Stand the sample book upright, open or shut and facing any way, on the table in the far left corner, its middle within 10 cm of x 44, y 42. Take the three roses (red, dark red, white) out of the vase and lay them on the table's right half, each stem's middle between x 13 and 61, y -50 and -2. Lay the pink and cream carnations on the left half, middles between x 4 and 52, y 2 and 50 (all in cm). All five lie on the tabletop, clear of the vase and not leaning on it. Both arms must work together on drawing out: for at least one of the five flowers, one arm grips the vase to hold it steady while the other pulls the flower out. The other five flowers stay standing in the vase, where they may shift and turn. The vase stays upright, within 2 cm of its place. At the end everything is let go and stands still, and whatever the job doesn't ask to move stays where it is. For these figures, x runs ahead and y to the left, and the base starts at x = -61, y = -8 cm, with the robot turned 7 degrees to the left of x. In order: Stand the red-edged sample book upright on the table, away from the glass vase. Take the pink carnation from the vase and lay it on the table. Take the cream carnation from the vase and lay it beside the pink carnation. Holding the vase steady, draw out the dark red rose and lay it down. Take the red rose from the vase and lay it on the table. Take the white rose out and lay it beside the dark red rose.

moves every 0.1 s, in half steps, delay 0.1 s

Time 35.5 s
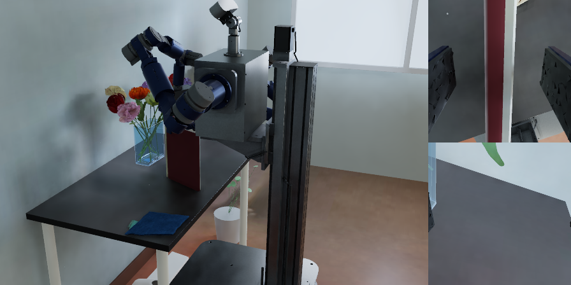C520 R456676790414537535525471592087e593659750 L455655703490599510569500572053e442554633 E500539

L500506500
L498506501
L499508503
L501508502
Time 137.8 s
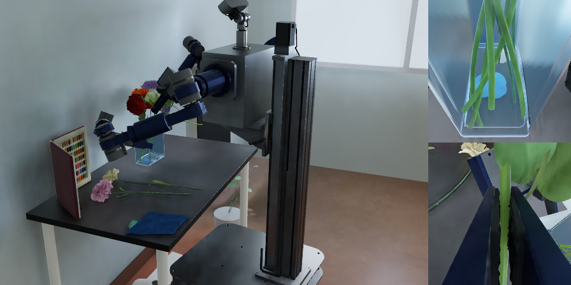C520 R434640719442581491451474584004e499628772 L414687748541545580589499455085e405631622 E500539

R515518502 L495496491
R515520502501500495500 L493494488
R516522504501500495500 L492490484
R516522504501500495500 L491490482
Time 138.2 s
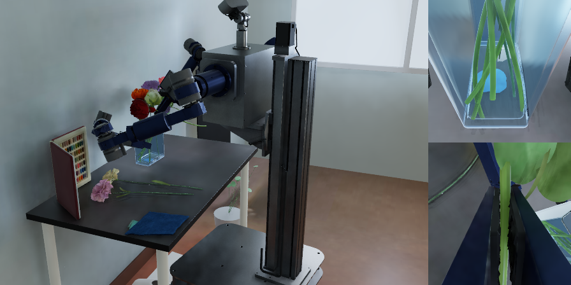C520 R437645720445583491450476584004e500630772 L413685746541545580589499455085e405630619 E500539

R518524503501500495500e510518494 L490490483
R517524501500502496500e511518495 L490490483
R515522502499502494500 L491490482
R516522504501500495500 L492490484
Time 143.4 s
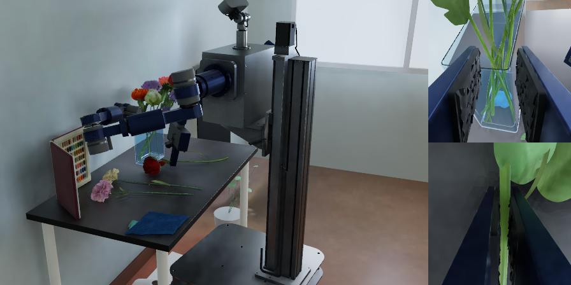C520 R449707735479598496461495592004e519653779 L419656737515544588596513477021e402617597 E500539

L510484517505492492500
L511486519504492491500e512536509
L507490512503494493500
L507492512503494493500
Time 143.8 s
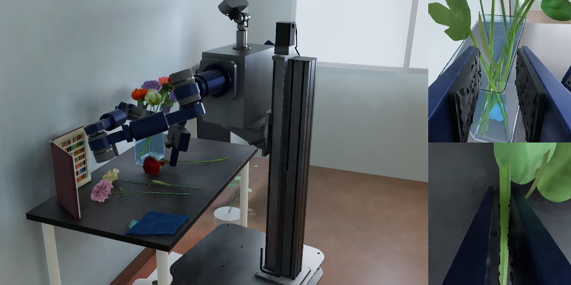C520 R449707735479598496461495592004e519653779 L420653740513541591598508483021e404624598 E500539

L509488518504492491500
L511486522505492490500
L511488522505492490500
L508492516504494491500
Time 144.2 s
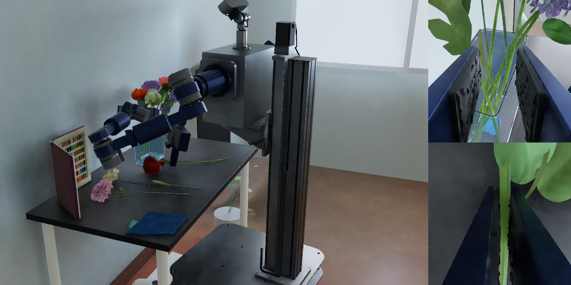C520 R449707735479598496461495592004e519653779 L422650744509537593599501489021e407631601 E500539

L507494519503494493500
L507494524503494493500
L509494523503494493500
L505494520503494493500
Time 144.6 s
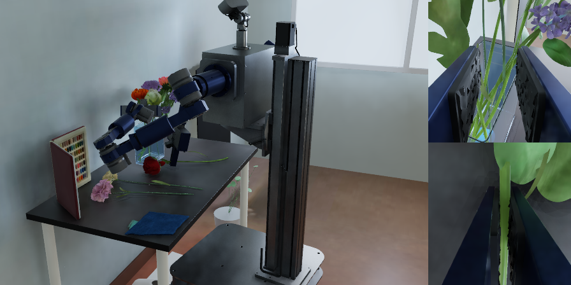C520 R449707735479598496461495592004e519653779 L423649749507534594600496494021e409636605 E500539

L506496517501496494500e504512518
L506496517501496494500
L505498516
L503498512502498496500
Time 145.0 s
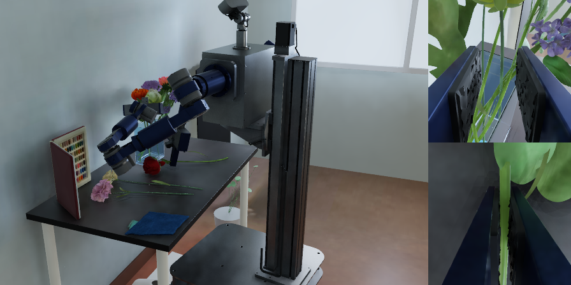C520 R449707735479598496461495592004e519653779 L424648753505533594600493497021e411640609 E500539

L502500511
L502502511
L502500511
L502500511
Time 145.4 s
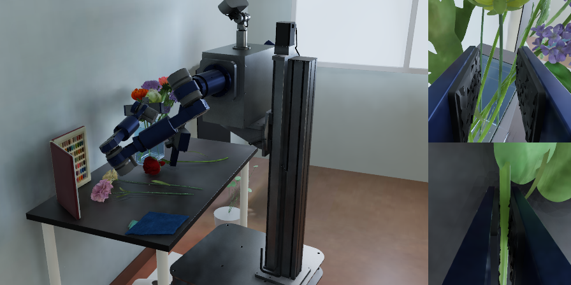C520 R449707735479598496461495592004e519653779 L425648755505532595600491498021e412641612 E500539

L501502509
L502502508502498499500
L501502509
L500502507
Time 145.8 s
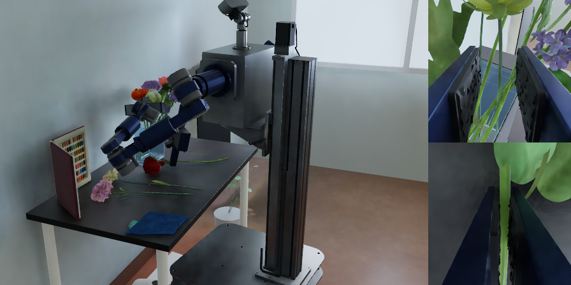C520 R449707735479598496461495592004e519653779 L425649757504531595600491498021e413642614 E500539

L501500506
L502500508
L501502509499498498500
L501502509
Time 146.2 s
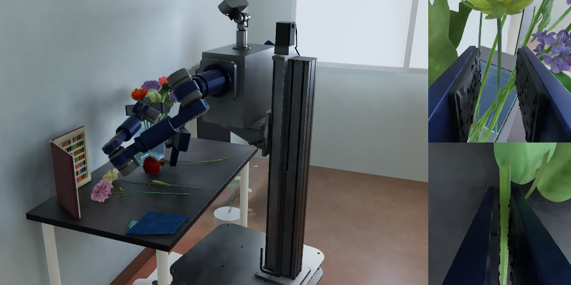C520 R449707735479598496461495592004e519653779 L425649758504531595600490499021e413643615 E500539

L502500508
L500500507
L500500504
R500500500500502500517
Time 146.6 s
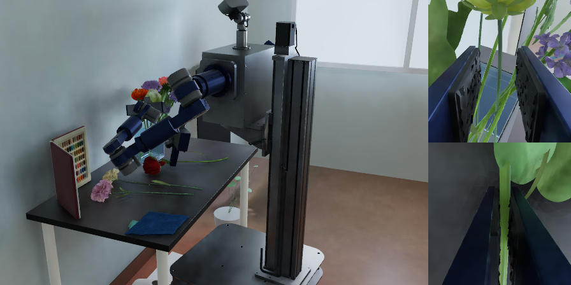C520 R449707735479598496461495592004e519653779 L425649760504531595600490499021e414643617 E500539

R500500500500502500517
R500500500500500500505
hold
hold
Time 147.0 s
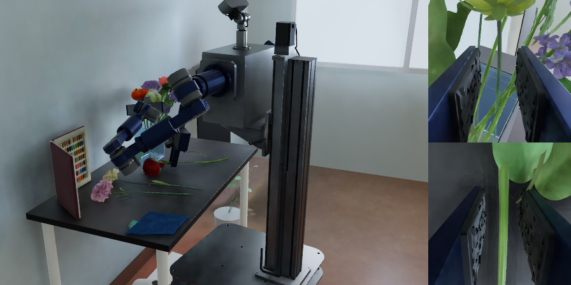C520 R450707735479598497461495592020e519653779 L425649760504531595599490499021e414643617 E500539

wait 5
R503488501
R506478501
R504474500
R504478500
R504478500
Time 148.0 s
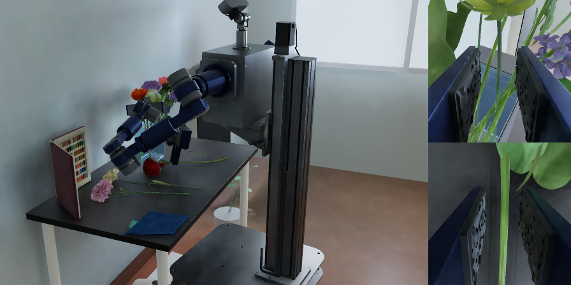C520 R451703735480598497461495592020e518652779 L425649760504531595599490499021e414643617 E500539

R506474501
R506472501
R506472501
R504476500
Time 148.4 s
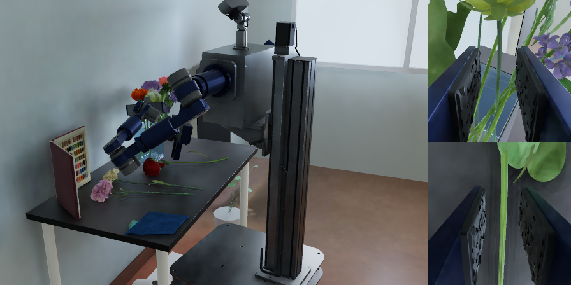C520 R453697736480598497461495592020e517652780 L425649760504531595599490499021e414643617 E500539

R508478502495498503500
R511476503491498505500
R512476504493498504500
R513476506493498504500
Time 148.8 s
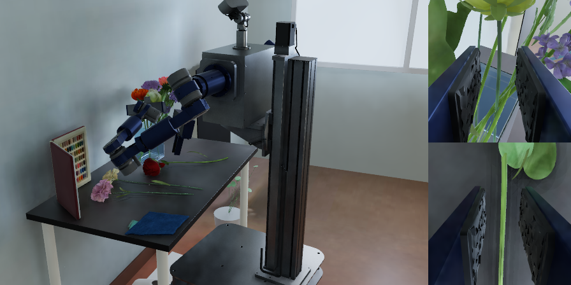C520 R454691736476597492460498592020e518652782 L425649760504531595599490499021e414643617 E500539

R508488505
R507488503493498504500
R512480504491498508500
R516478507491498508500
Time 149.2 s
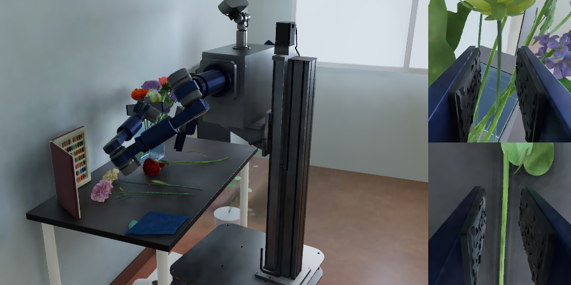C520 R457687737472595486458501591020e521654786 L425649760504531595599490499021e414643617 E500539

R515478505490496506500
R513478506490496506500
R510486505494498506500
R510486505494500506500
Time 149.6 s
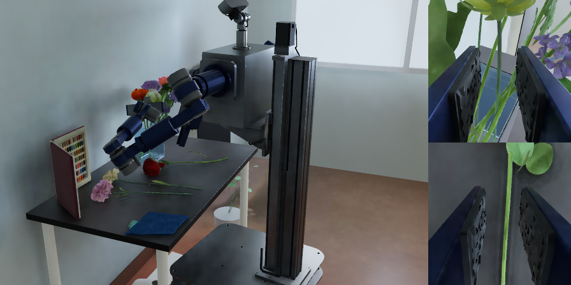C520 R459683738468592479456505590020e526656790 L425649760504531595599490499021e414643617 E500539

R513480506490498506500
R514478508488496507500
R514478508489496509500
R514480508491498508500e527514507
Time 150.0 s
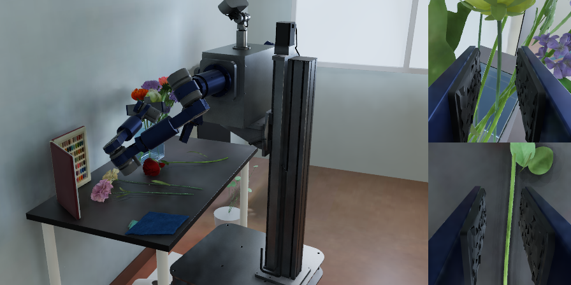C520 R462678739464589472454509588020e529658792 L425649760504531595599490499021e414643617 E500539

R510486505493498504500e519512500
R510484505491498505500
R512478509489498509500
R513478511487498510500
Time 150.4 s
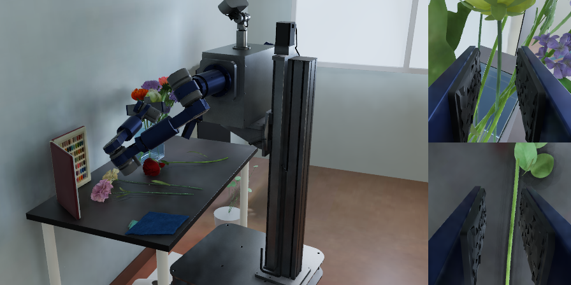C520 R465674741459584464451514586020e536661795 L425649760504531595599490499021e414643617 E500539

R512480512487498510500
R511482510489498509500
R510482513489498509500
R508480516487498510500
